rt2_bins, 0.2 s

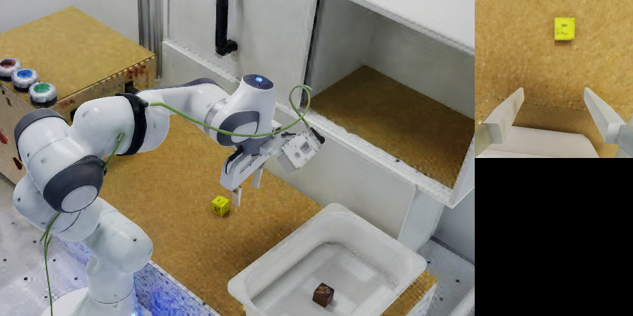R 348 -116 131, -1 2 -100, 99 14 -1, 79. Camera -619 -909 1284, 58 50 -64, 69 -72 6

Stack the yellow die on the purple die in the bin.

0 130 149 119 128 128 129 0
